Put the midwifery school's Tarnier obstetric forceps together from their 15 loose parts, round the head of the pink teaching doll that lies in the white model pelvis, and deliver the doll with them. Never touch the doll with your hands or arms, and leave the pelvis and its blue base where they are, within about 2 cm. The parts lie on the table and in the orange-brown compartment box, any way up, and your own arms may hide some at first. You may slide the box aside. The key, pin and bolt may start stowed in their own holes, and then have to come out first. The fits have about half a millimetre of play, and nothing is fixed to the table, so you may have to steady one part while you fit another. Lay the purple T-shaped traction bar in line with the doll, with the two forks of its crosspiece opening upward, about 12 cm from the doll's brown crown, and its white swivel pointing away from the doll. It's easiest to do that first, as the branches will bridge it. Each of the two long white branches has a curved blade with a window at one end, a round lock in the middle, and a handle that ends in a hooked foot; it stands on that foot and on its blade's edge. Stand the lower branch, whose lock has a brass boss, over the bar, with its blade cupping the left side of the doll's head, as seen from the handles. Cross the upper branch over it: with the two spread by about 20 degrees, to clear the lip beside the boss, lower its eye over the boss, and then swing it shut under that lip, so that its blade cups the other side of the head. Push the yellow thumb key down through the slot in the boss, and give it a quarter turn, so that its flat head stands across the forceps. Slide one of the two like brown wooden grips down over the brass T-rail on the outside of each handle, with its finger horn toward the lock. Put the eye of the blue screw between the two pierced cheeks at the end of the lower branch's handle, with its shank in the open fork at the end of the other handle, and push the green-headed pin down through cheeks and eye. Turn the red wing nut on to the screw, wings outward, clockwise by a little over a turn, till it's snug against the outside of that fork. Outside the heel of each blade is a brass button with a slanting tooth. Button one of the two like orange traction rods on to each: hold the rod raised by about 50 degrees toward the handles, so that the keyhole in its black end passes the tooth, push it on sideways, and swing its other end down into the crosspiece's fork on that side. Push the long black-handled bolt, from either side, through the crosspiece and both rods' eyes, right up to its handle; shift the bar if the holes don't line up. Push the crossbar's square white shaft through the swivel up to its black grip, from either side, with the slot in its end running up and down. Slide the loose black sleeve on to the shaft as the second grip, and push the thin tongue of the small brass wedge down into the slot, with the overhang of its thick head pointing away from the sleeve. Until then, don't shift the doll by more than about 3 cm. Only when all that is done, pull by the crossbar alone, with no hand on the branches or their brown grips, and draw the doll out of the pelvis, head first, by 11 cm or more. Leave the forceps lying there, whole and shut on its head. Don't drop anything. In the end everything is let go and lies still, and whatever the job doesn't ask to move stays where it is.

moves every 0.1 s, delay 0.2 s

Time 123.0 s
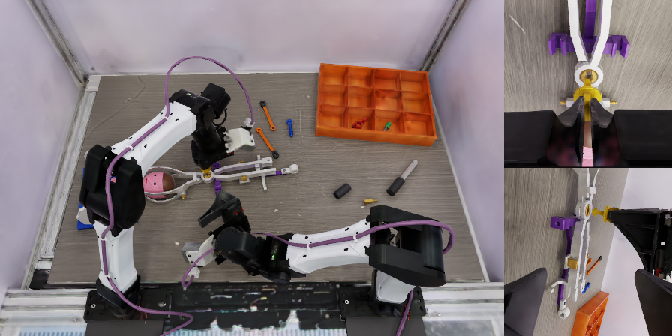C561 R479712340441544568480410540089 L470720372519598502518499402006

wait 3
L500502500
L499505500
L500507500
L500509500
L501509502
L501510503
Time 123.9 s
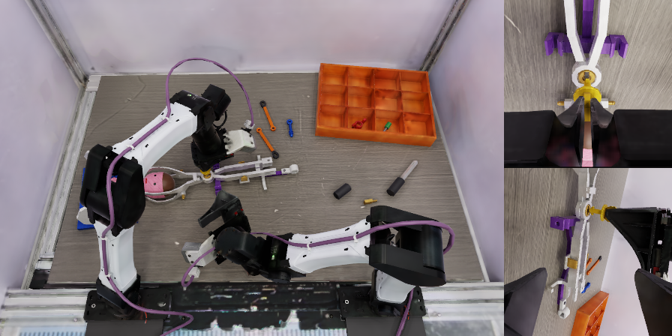C561 R479712340441544568480410540089 L469721371518598501518498402006

L501509503
L501509503
L500500500500500500495
hold
hold
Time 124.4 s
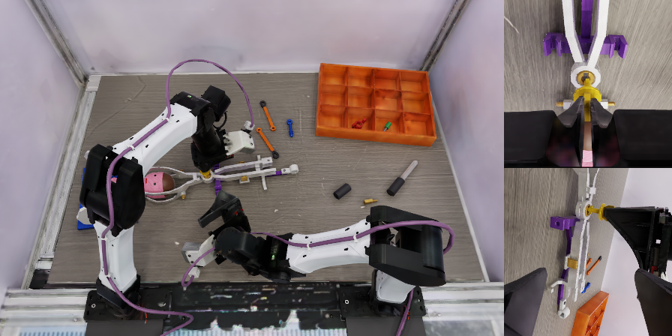C561 R479712340441544568480410540089 L469722371518598501518498402006

hold
L500501501
L501501502501500500495
L501501502
L502502503502500499495
L502502504
L502502505
L502503505
L503503505
L502504505
L502505505
L502506504
L502506504
L502507504
L502508503
L501509503
L501510503
L501510503
L501510503
L501510503
L501510503
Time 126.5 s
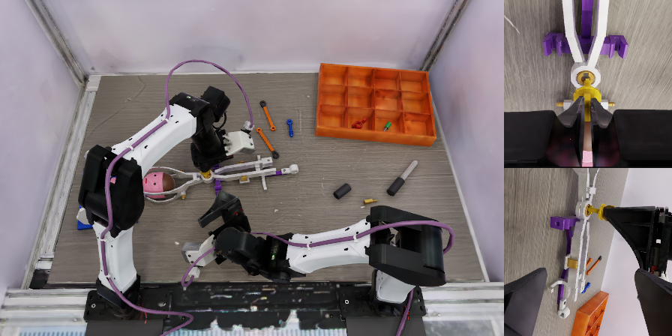C561 R479712340441544568480410540089 L469721371519598502518499402006

L501510503
L501510503
L501510503
L501510503
L501506502
L500502501
L501499502
L502497503
L502497503
L502497503
L502497503
L502497503
L502497503
L501497503
L501497502
L500497501
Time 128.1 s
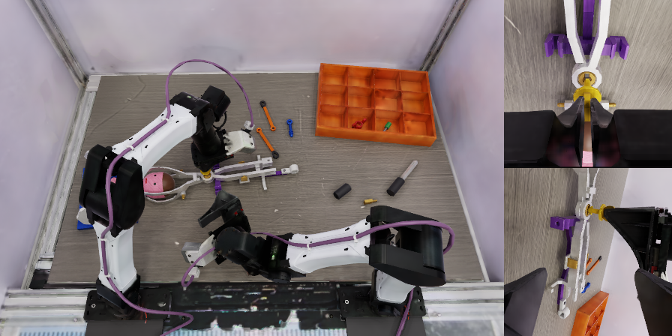C561 R479712340441544568480410540089 L469721371519598502518499402006

hold
hold
hold
hold
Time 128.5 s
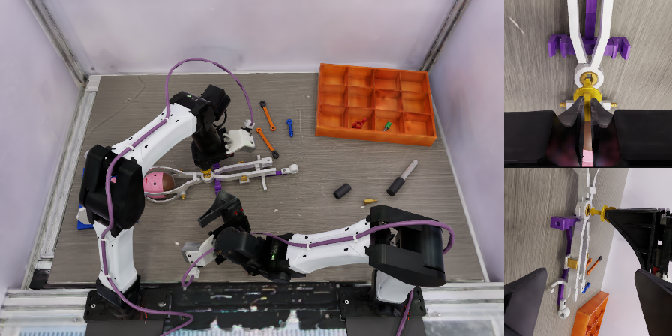C561 R479712340441544568480410540089 L470721372519598503518499402006

hold
L500495500
L500491500
L500488499
L500487499
L499493497
L499498497
